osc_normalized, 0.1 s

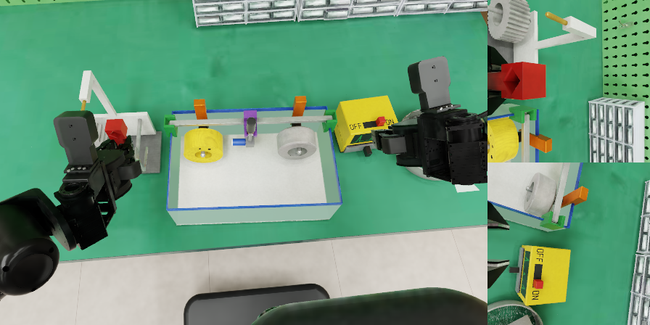R 465 -258 245, 57 9 -82, 16 -99 0, 32. L 498 264 244, 83 -7 -55, -7 -100 2, 18. Camera 151 58 862, 41 -4 -91, -10 -99 0

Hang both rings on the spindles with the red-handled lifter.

[0.000, 0.000, 0.000, 0.000, 0.000, 0.000, 0.40, 0.027, 0.051, -0.014, -0.003, -0.019, -0.008, 1.00]
